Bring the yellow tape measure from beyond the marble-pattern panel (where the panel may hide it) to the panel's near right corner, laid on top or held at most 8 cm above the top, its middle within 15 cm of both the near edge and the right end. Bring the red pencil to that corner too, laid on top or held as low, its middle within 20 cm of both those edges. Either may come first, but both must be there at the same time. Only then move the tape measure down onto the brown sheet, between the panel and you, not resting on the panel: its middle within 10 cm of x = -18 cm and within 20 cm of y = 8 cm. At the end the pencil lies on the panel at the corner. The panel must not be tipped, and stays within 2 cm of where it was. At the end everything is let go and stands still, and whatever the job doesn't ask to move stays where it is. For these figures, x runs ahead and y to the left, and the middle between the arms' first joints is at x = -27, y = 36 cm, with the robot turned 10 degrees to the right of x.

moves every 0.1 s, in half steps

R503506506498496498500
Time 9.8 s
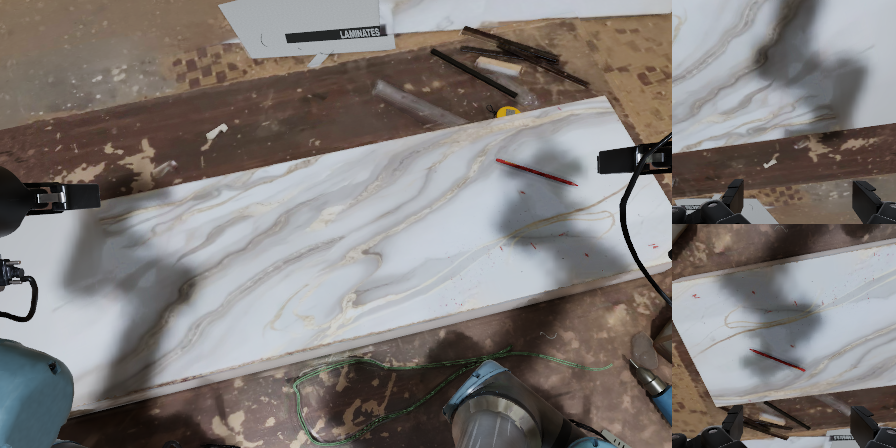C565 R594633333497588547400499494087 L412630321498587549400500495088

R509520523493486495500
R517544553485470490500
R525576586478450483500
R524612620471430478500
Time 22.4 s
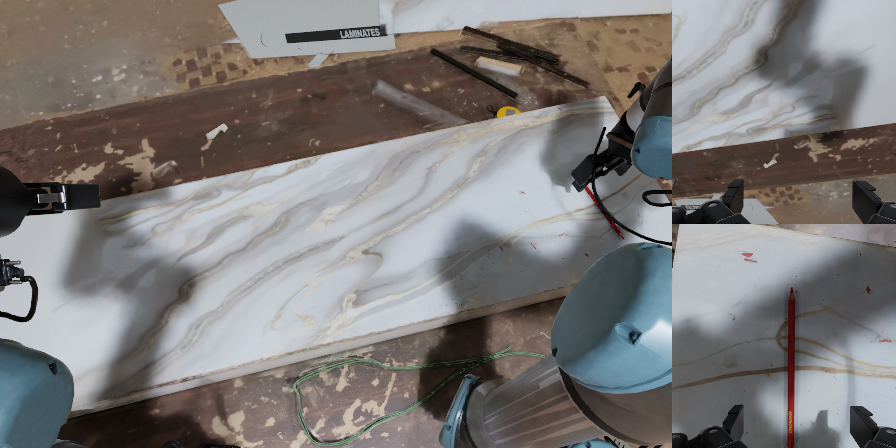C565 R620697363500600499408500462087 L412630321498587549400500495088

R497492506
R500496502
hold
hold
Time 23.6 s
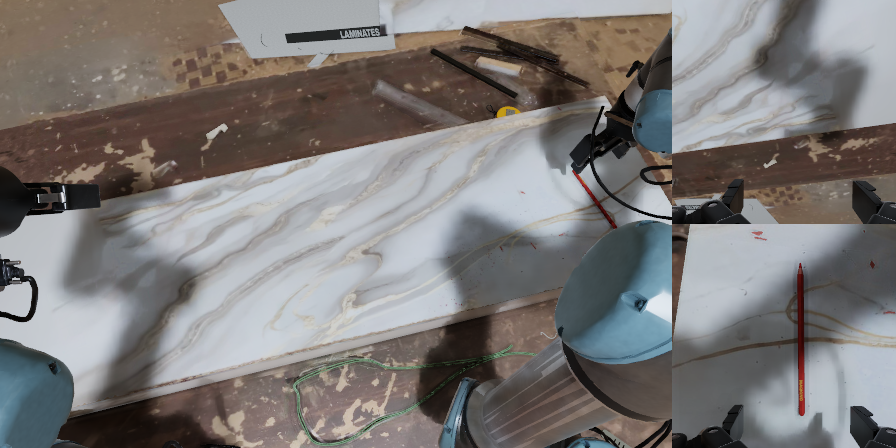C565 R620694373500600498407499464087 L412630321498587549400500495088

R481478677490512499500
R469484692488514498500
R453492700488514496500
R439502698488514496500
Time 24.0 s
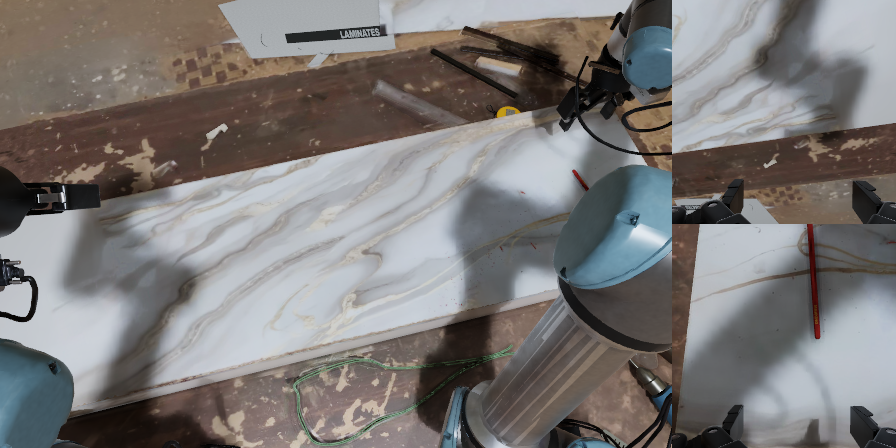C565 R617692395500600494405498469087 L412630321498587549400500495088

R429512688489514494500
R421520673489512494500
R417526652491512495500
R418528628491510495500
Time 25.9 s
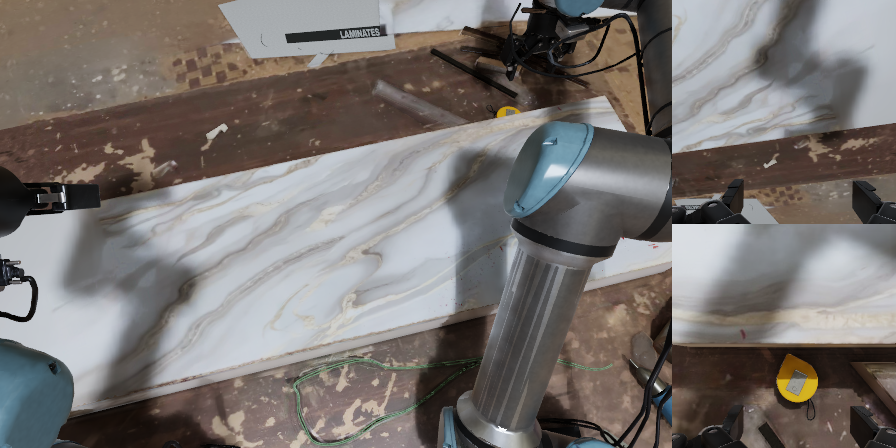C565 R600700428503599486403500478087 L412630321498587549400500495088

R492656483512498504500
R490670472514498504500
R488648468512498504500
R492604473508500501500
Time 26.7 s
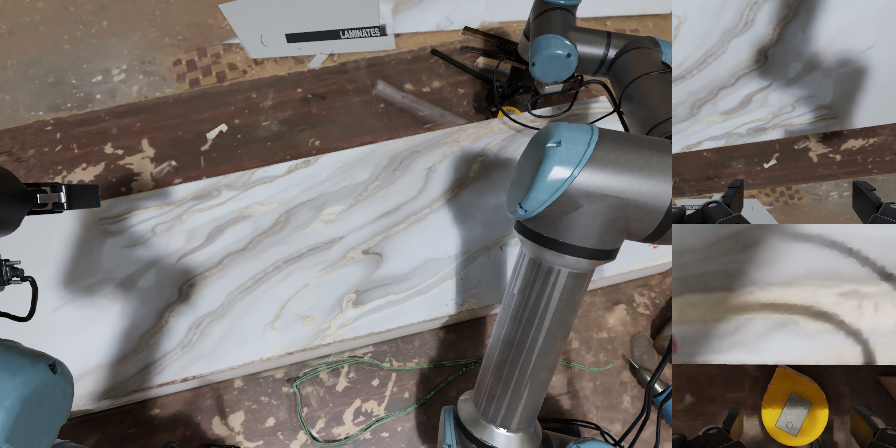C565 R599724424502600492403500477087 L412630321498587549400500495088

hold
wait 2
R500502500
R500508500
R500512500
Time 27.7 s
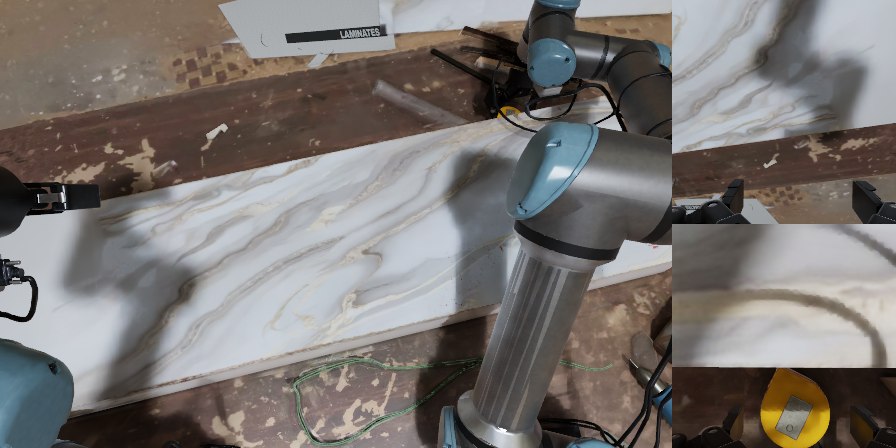C565 R599726424502600493403500477087 L412630321498587549400500495088

R500518500
R500518498
R500516498
R500516498
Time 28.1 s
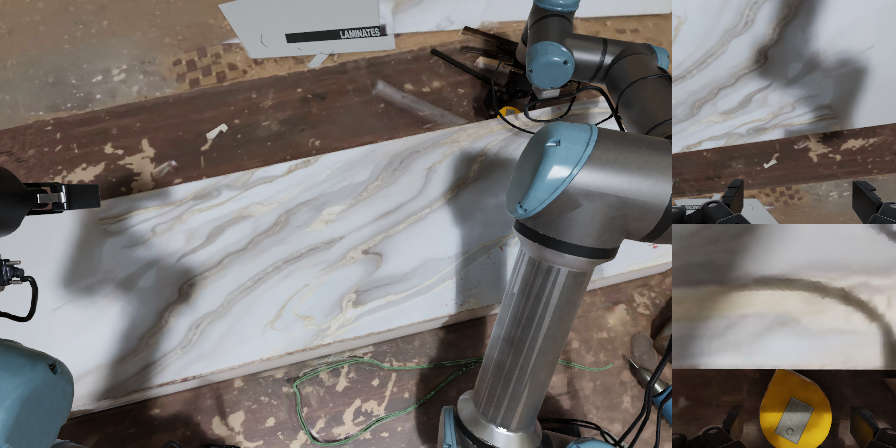C565 R599727424502600493403500477087 L412630321498587549400500495088

R500514500
R500514500
R500514500
R500514500
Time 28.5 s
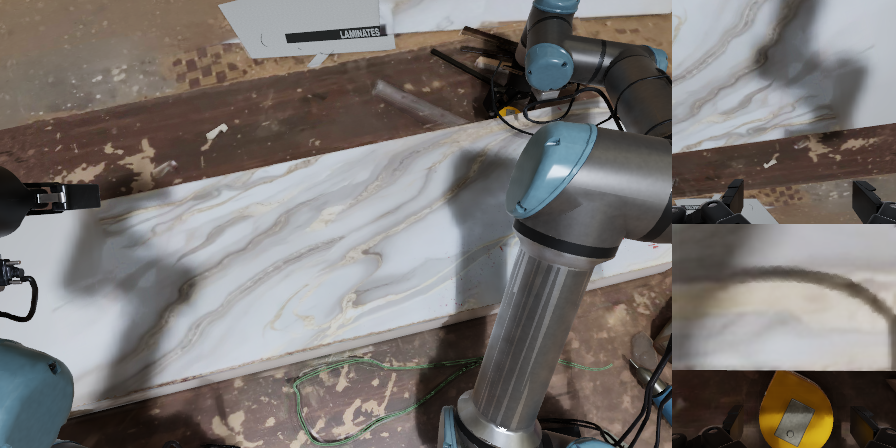C565 R599728424502600493403500477087 L412630321498587549400500495088

R500514498
R500514498
R500514498
R500514500
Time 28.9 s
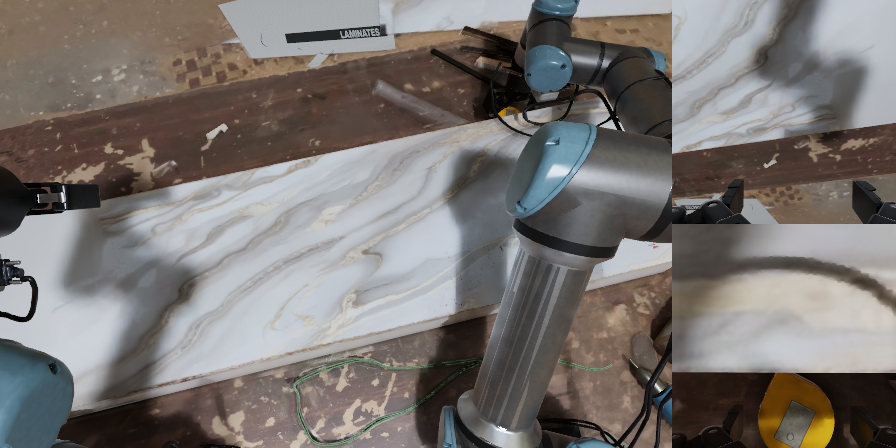C565 R599729424502600493403500477087 L412630321498587549400500495088

R500512500
R500510500
R500508500
R500506500
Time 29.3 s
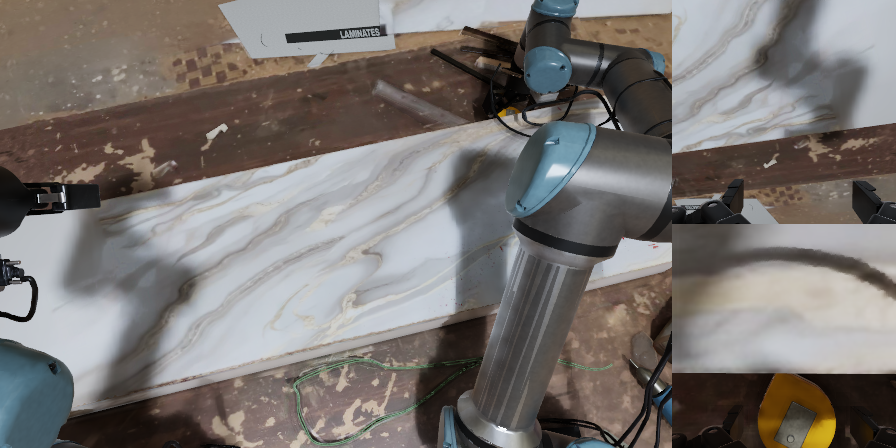C565 R599730424502600493403500477087 L412630321498587549400500495088

R500506500
hold
hold
hold
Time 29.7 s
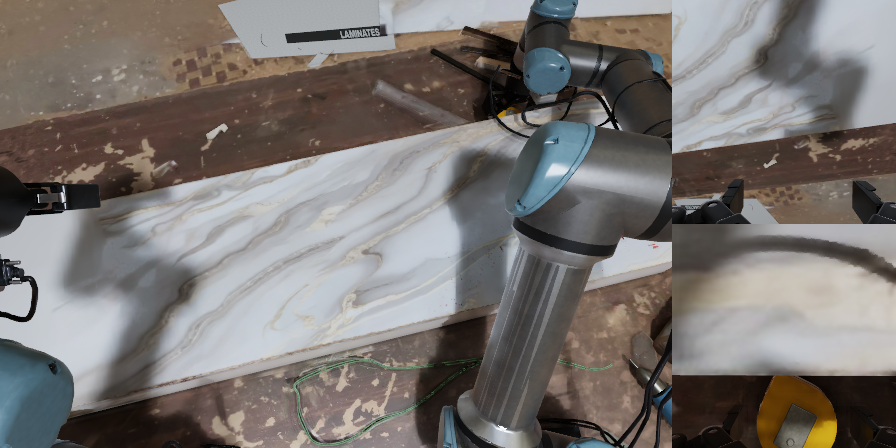C565 R599731424502600493403500477087 L412630321498587549400500495088

hold
hold
R500498500502500500460
R500498498502500500460
R500498498500498500460
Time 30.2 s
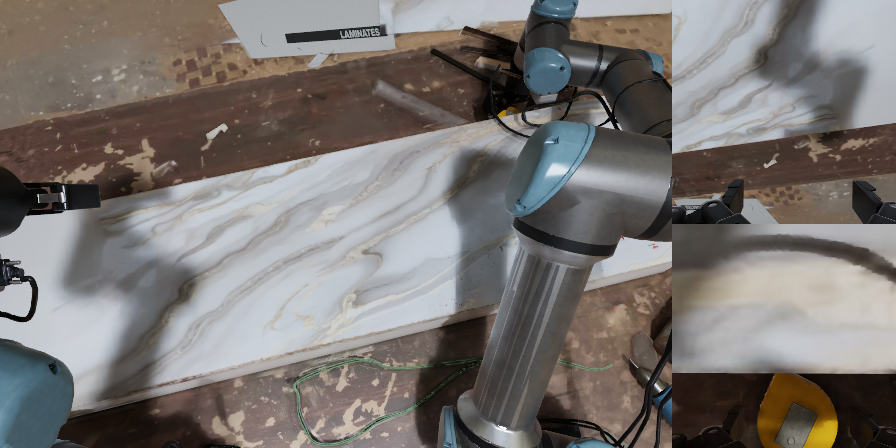C565 R599731424502600493403500477080 L412630321498587549400500495088

hold
R500496500500500500460
R500498498500500500460
R500498500500500500460
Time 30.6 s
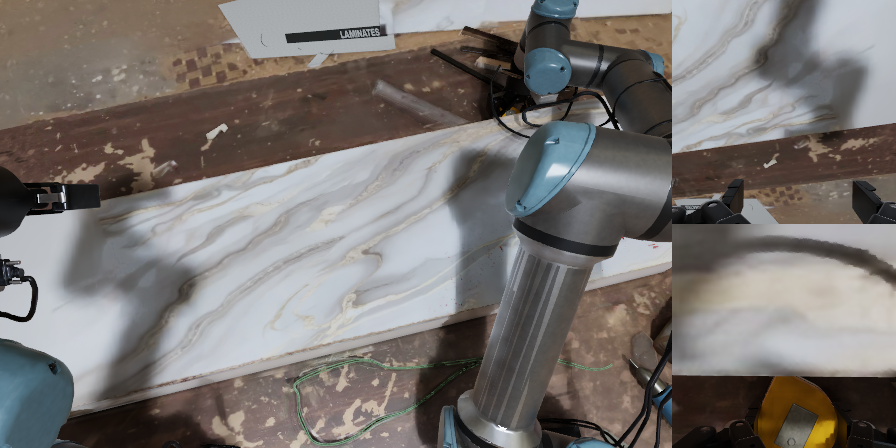C565 R599731423502600493403500477061 L412630321498587549400500495088

R500500500500500500460
R499484504
R499468508
R498420512
R498376514
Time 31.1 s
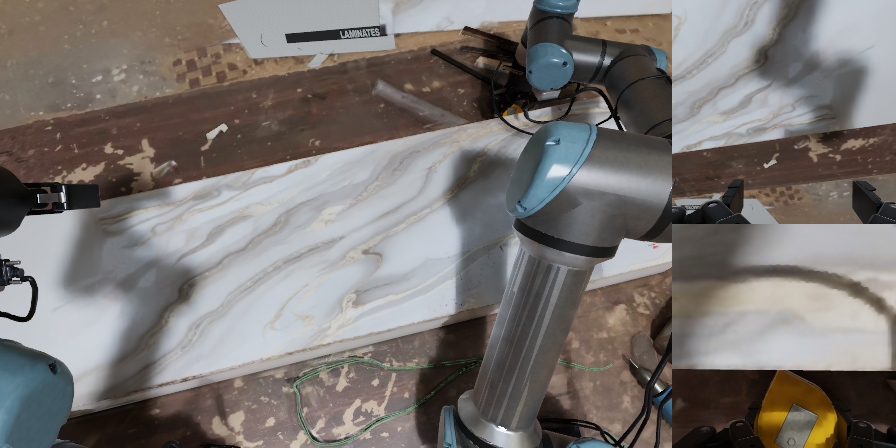C565 R599727424502600493403500477061 L412630321498587549400500495088

R504340513
R513316512
R513354508
R536368503
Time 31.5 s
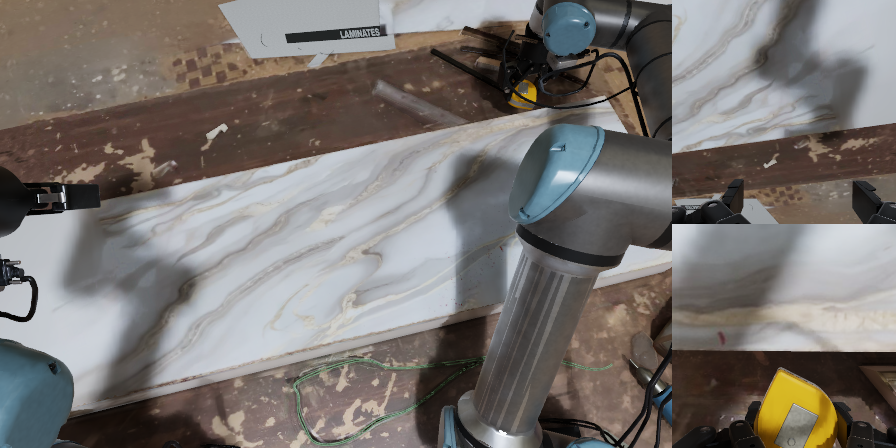C565 R600708425502600493403500477061 L412630321498587549400500495088

R557382497
R553414497
R541440497
R524466499
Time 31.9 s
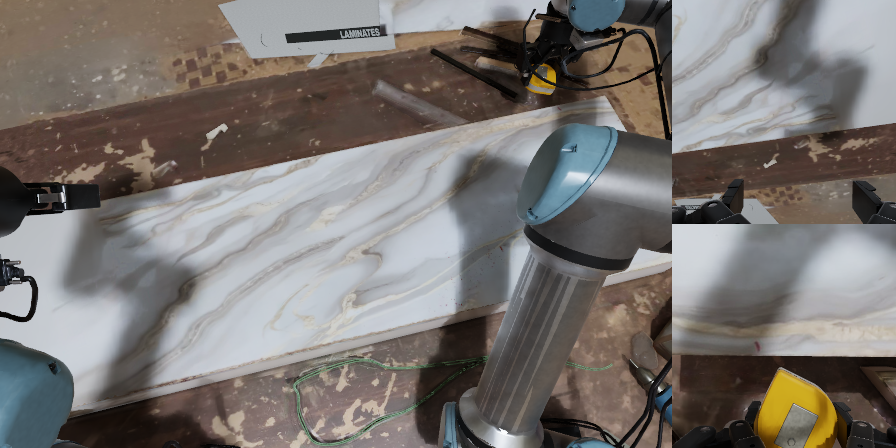C565 R605697425502600493403500477061 L412630321498587549400500495088

R514482500
R506492501
hold
R498504502
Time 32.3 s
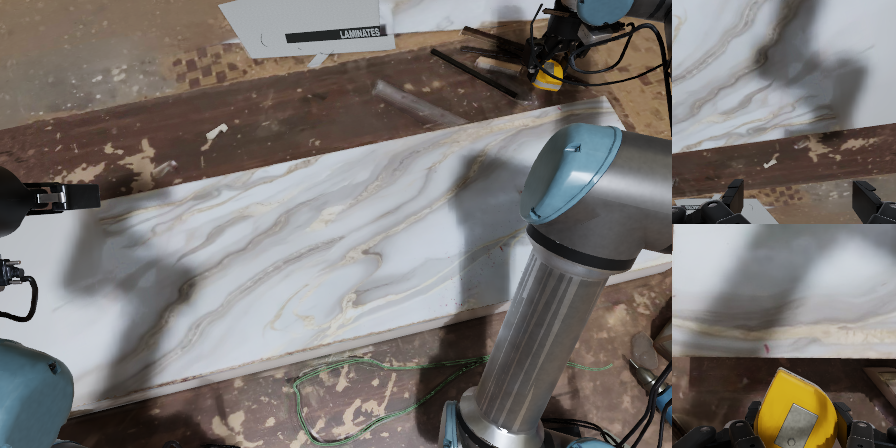C565 R607694425502600493403500477061 L412630321498587549400500495088

R496506501
R496506501
R496506501
R496506501
R496506499
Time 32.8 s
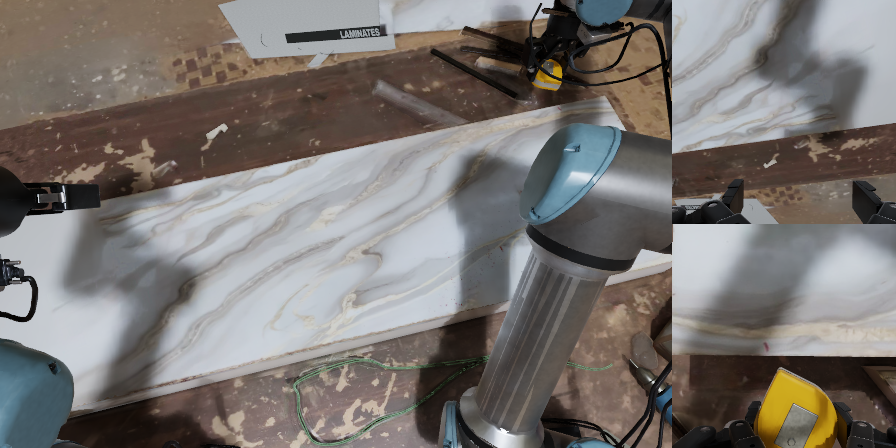C565 R607694425502600493403500477061 L412630321498587549400500495088

R498506498
R498504498
hold
hold
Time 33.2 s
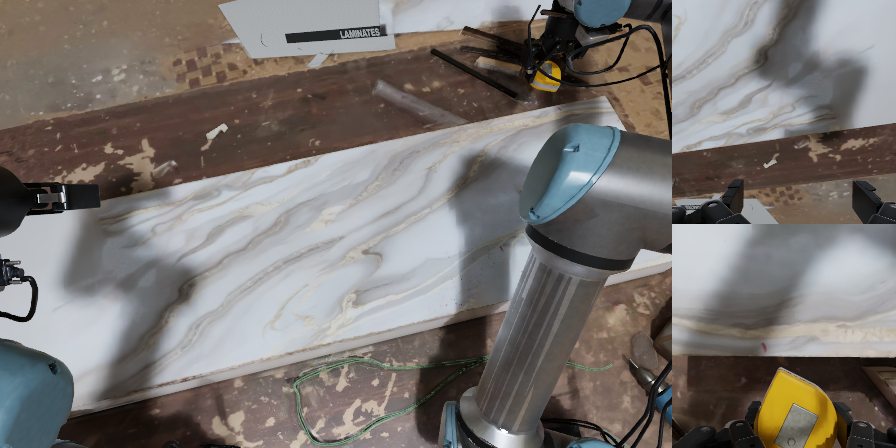C565 R606695425502600493403500477061 L412630321498587549400500495088

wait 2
R509496493
R527492475
R555484447
R586474411
R612468370
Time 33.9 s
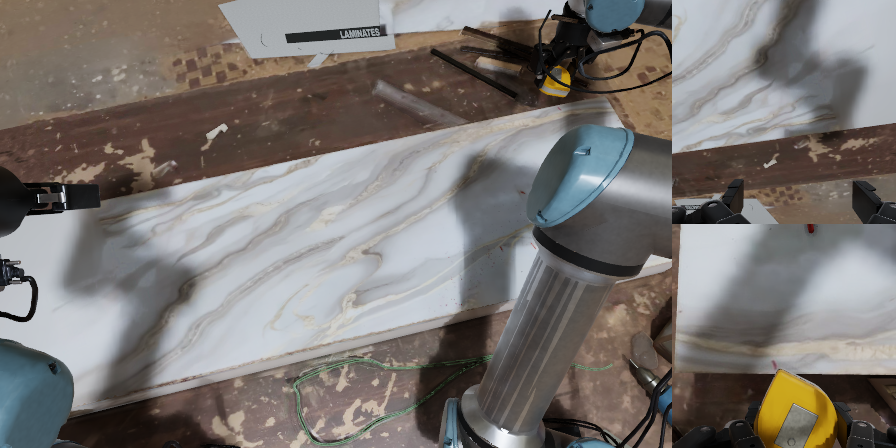C565 R612694419501600492403500477061 L412630321498587549400500495088

R630468330
R634472294
R630480265502498500490
R596486311
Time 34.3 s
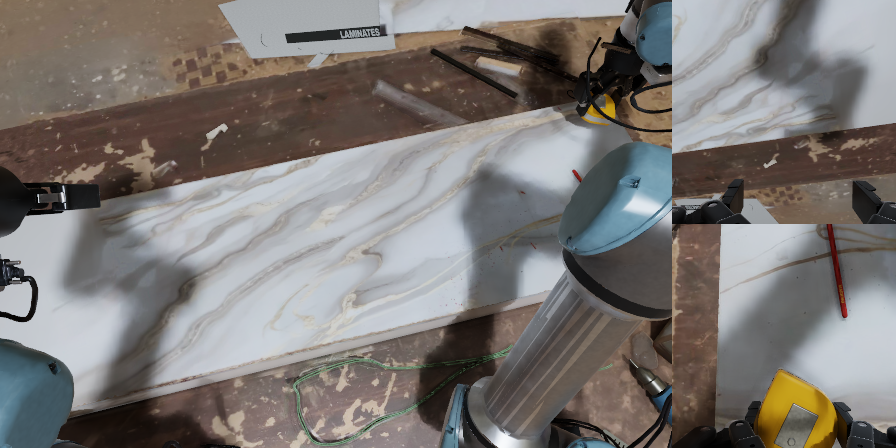C565 R626691400501600493403500477061 L412630321498587549400500495088

R583496299
R566506291
R556514275
R542522274
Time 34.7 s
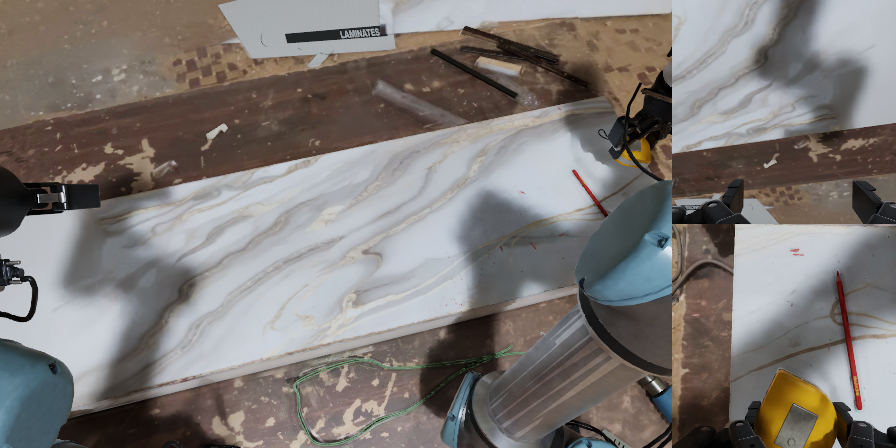C565 R637691372501600493403499476061 L412630321498587549400500495088

R528526288
R516528321500498498490
R508522366
R503516414
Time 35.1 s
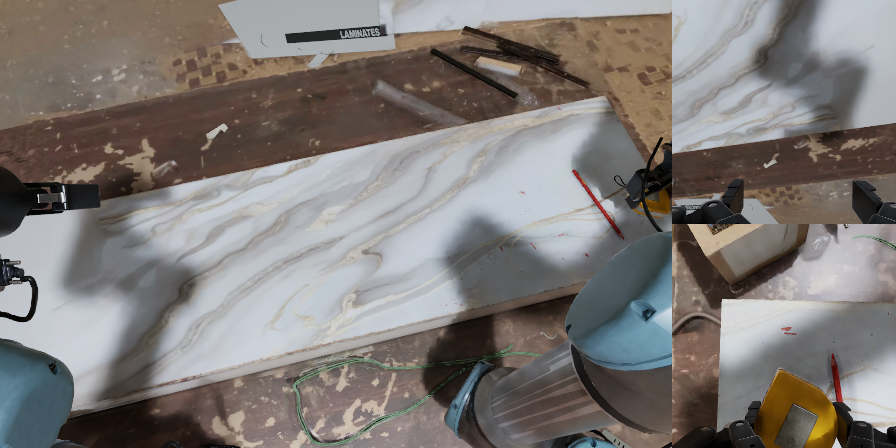C565 R639695349501600493403500476061 L412630321498587549400500495088

R501508450
R501504476
R502500488
R501498496
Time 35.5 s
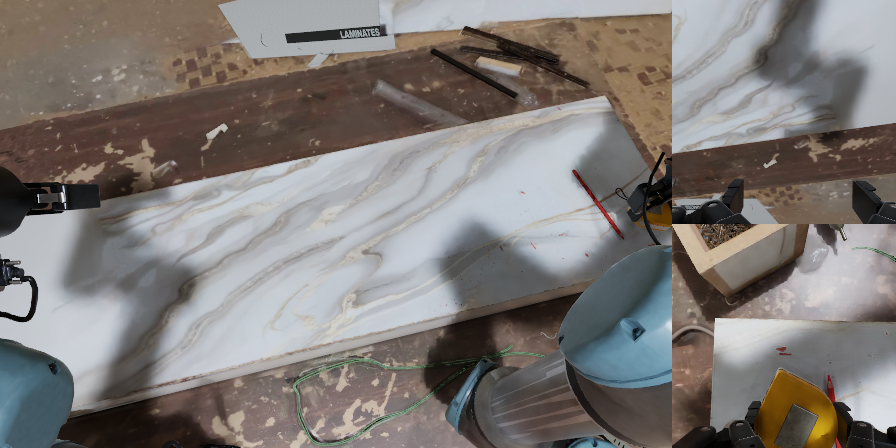C565 R639696345502600493403500475061 L412630321498587549400500495088

hold
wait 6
R496496487
R480488453500496502490
R454480405500492502490
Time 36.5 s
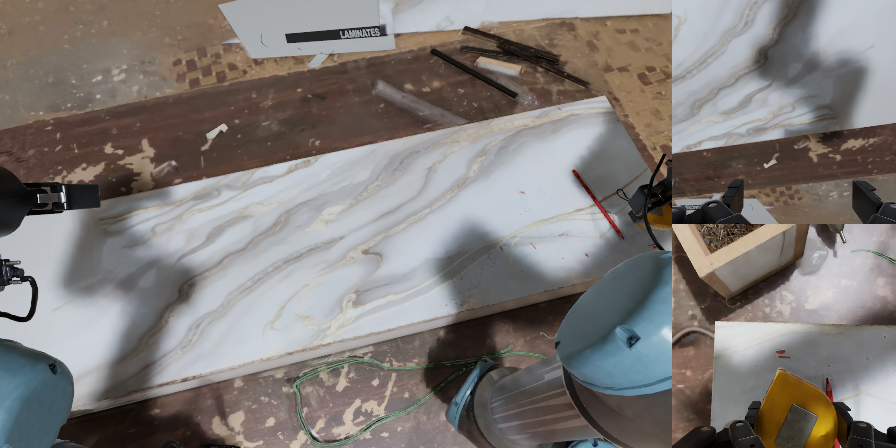C565 R639695343502600493403500475061 L412630321498587549400500495088

R425480351500486502490
R396488309500482500490
R373506283500478500490
R396512329500482500490
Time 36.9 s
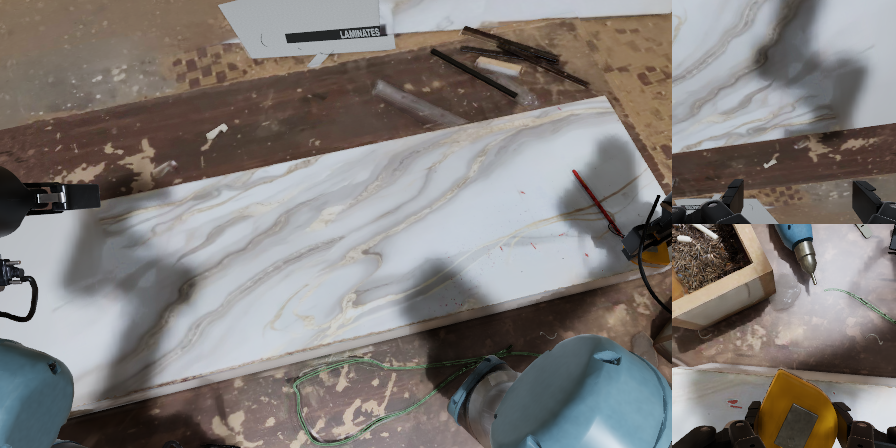C565 R628692322502600494405500468061 L412630321498587549400500495088

R391532332500482500490
R393548345500484500490
R398558357500484500490
R414556386500488500490
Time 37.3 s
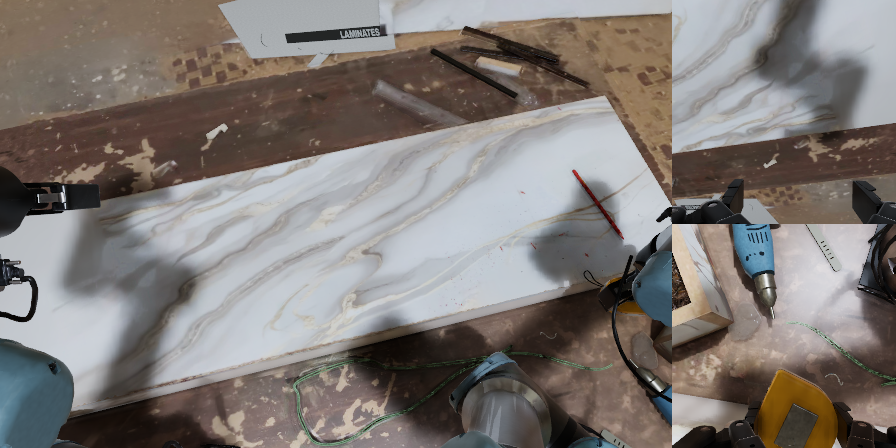C565 R615697303503600494408501462061 L412630321498587549400500495088

R442544424498492500490
R464528455
R481516477
R489508489
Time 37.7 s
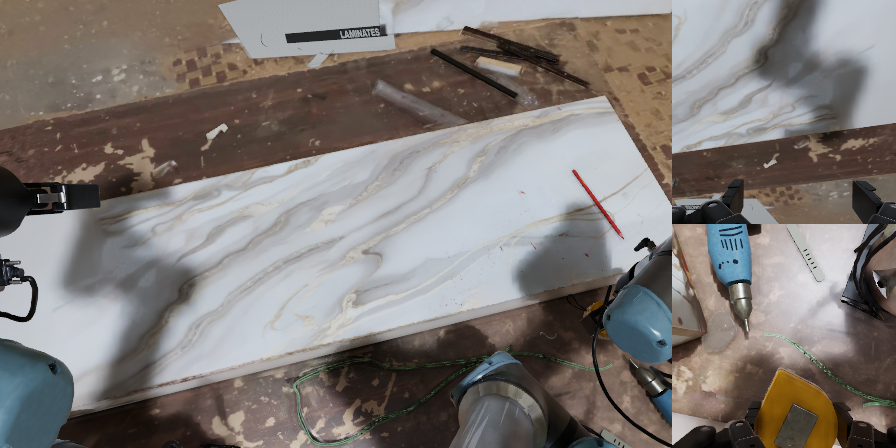C565 R610701296503600494409501459061 L412630321498587549400500495088

R495504493
R496504497
hold
hold
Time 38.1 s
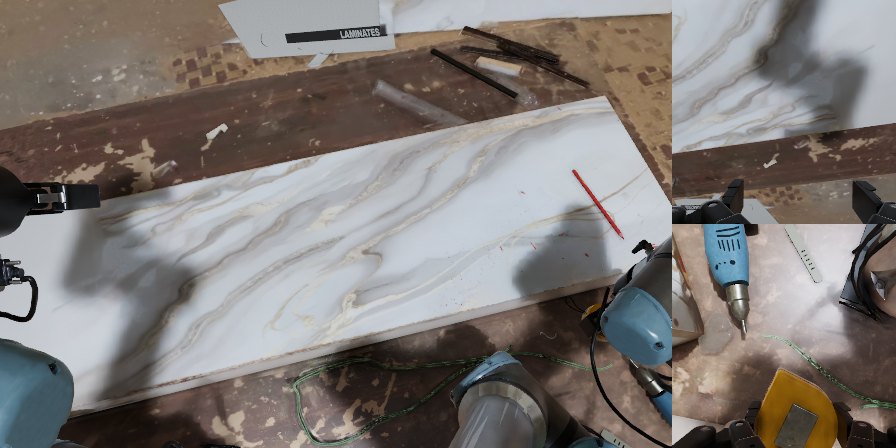C565 R609701296503600493409500459061 L412630321498587549400500495088

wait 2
R504512503
R509544507
R513586510
R511624508
R504648503
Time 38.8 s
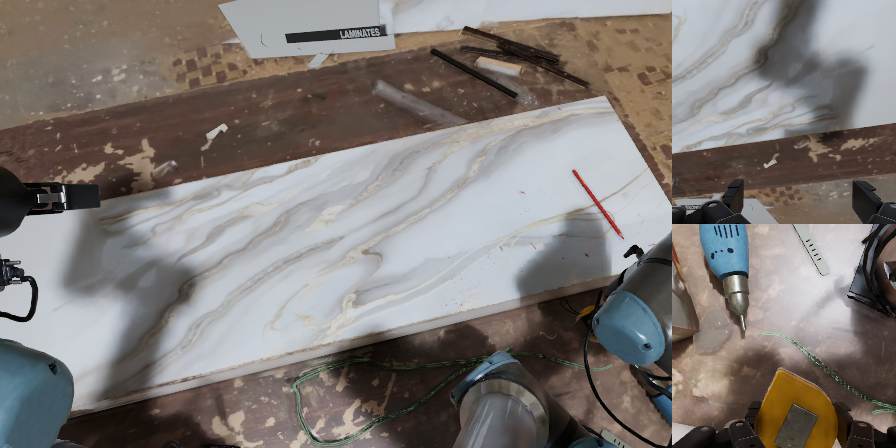C565 R610710297503600493409500459061 L412630321498587549400500495088

R495648495
R491622491
R491584491
R493548493
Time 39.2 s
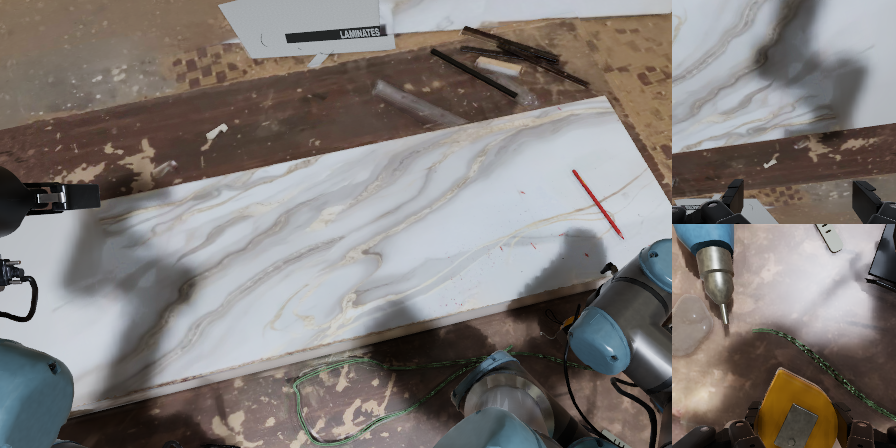C565 R610725296503600493409500459061 L412630321498587549400500495088

R497524496
R498512498
R500504500
hold
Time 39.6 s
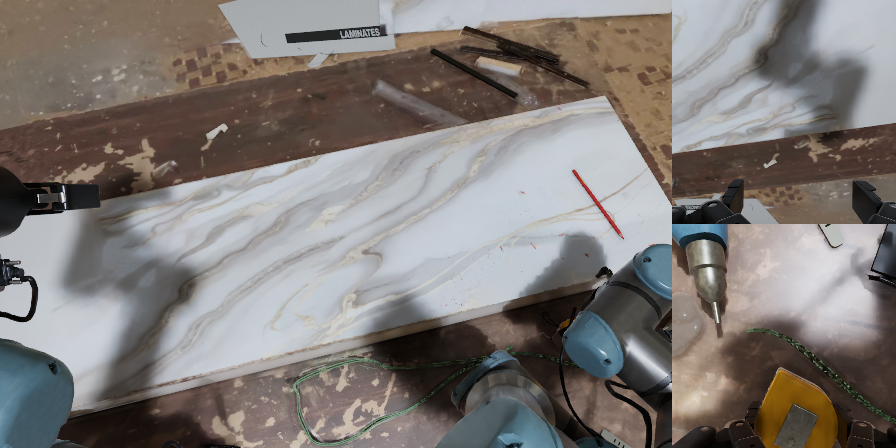C565 R609727296503600493409500459061 L412630321498587549400500495088

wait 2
R500502500
R500504500
R500506500
R500508500
R500508500
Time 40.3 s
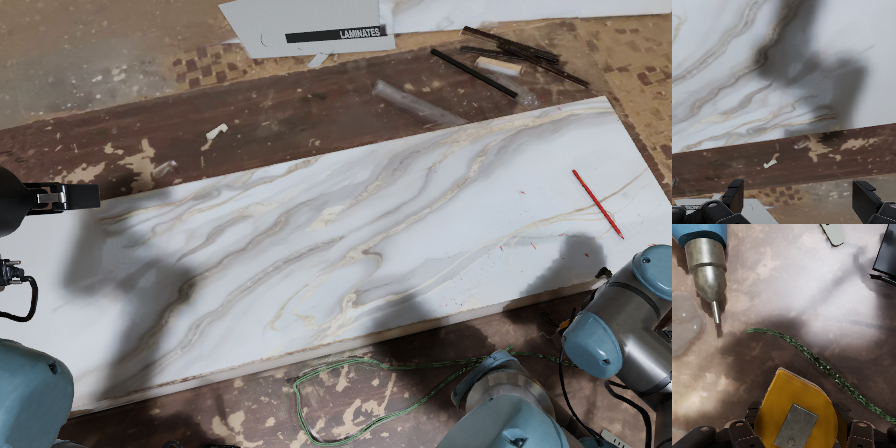C565 R609728296503600493409500459061 L412630321498587549400500495088

R500508500
R500508500
R500508500
R500508500
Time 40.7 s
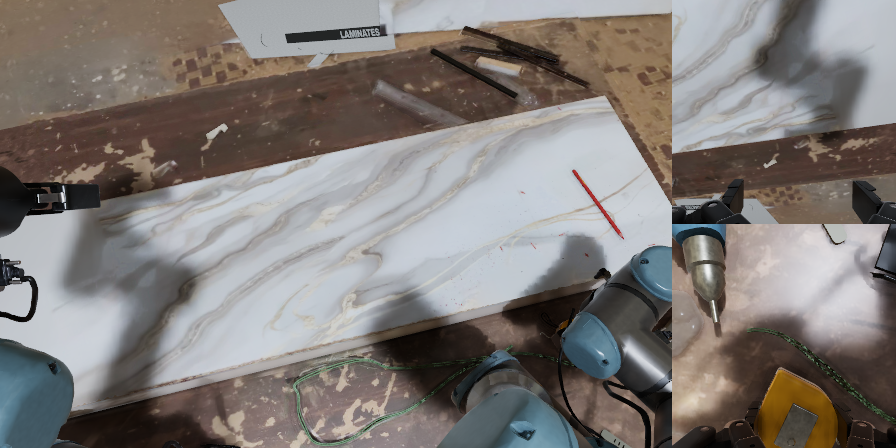C565 R609729296503600493409500459061 L412630321498587549400500495088

R500508500
R500508500
R500508500
R500506500
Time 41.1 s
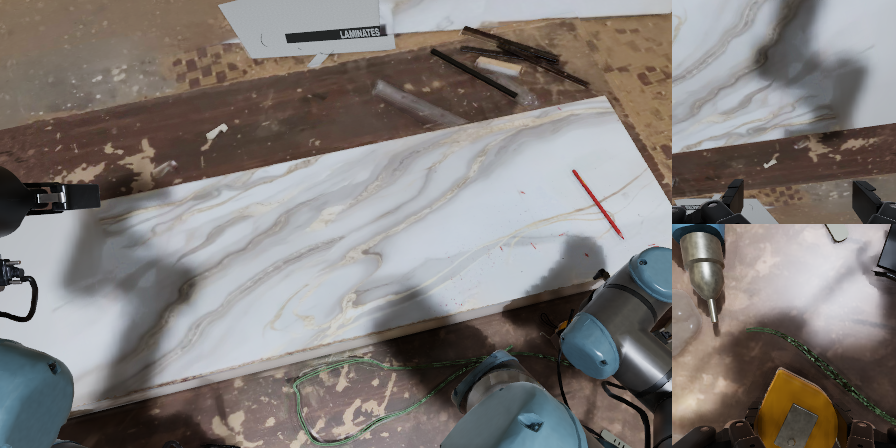C565 R609730296503600493409500459061 L412630321498587549400500495088

hold
hold
hold
hold
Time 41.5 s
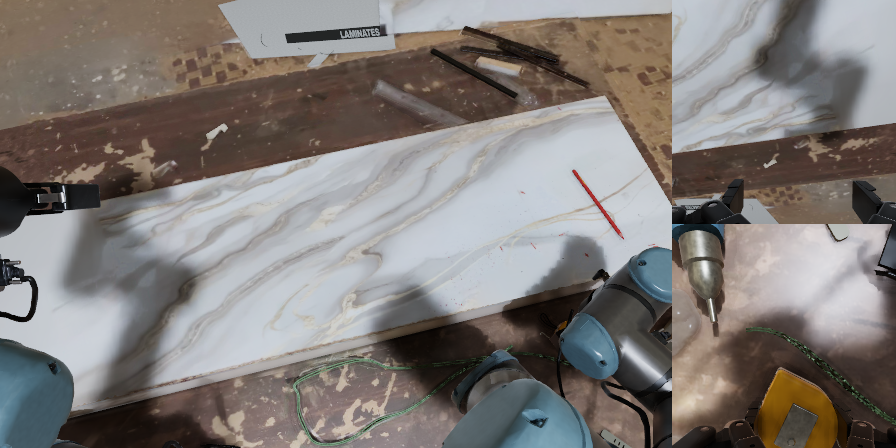C565 R610730296503600493409500459061 L412630321498587549400500495088

R498500500500498502526
R500500500500498502526
R498500500500500502526
R500500500500500500526
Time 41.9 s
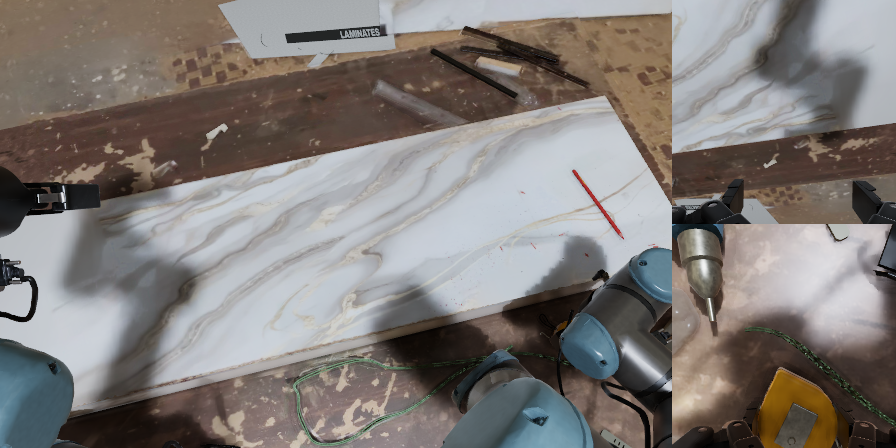C565 R609731296503600493409500459063 L412630321498587549400500495088

R500452500500500500524
R502404500502500500507
R502360500
R500332500
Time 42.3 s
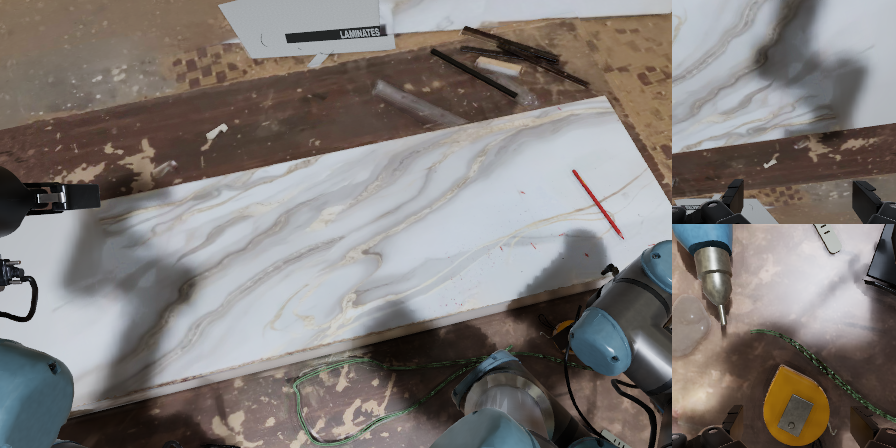C565 R610722296502600493409499459087 L412630321498587549400500495088

R498316500
R498356498
R498352498
R498396498
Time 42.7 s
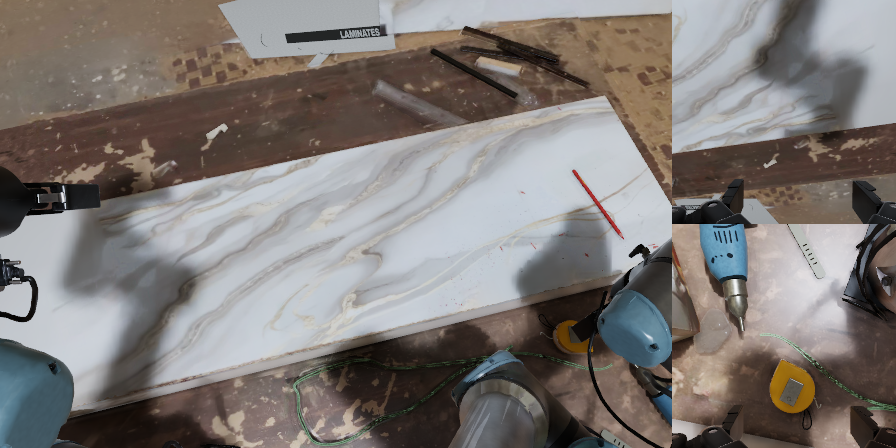C565 R610703296502600494409499459087 L412630321498587549400500495088

R498426498
R498458500
R500478500
R500490500
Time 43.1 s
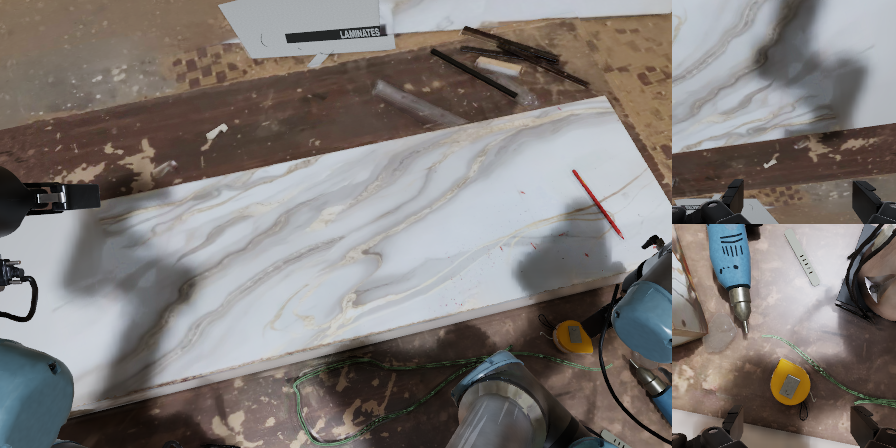C565 R609696295502600494409499459087 L412630321498587549400500495088

R500494500
hold
hold
hold
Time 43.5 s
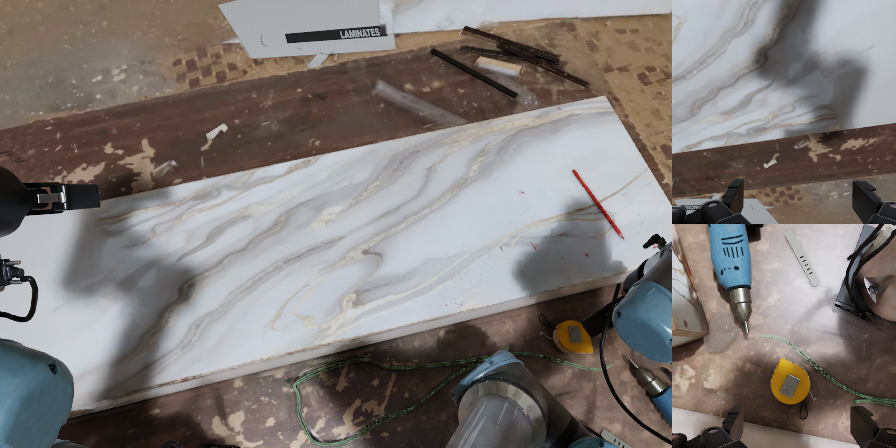C565 R609695295502600494409500459087 L412630321498587549400500495088

hold
hold
hold
hold
